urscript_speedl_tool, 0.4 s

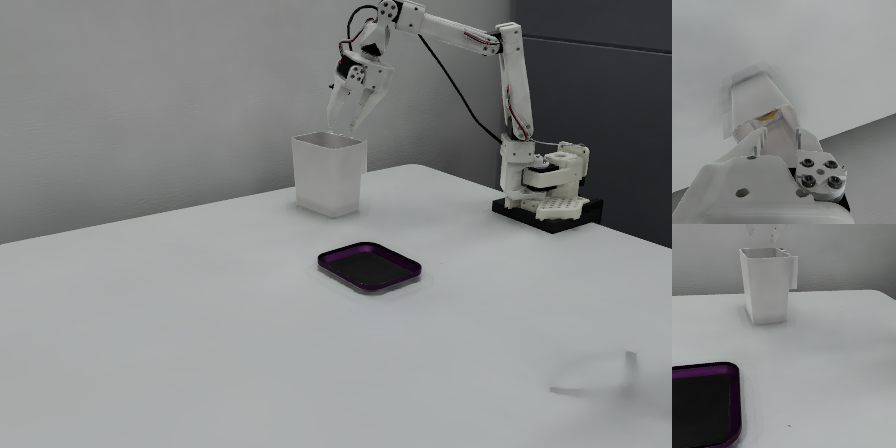R 8 204 924, -33 94 2, -87 -30 -39, 24. Camera 340, 0 35 94, 100 0 0

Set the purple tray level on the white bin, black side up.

speedl(in_tool([0.116, 0.000, 0.025, 0.09, 0.17, 0.68]), a=5)
rq_move(200)
